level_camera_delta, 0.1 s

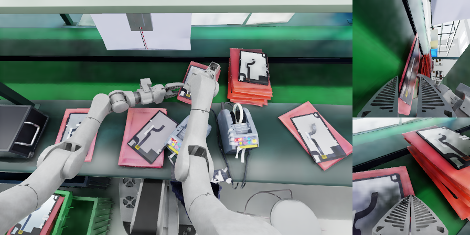R 188 750 575, 38 76 53, 81 0 -58, 0. L 1 731 536, 83 34 43, 32 -94 13, 50. Camera 770, -3 90 44, 100 3 0

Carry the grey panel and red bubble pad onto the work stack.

R499503498499500500500 L509492504504501498499
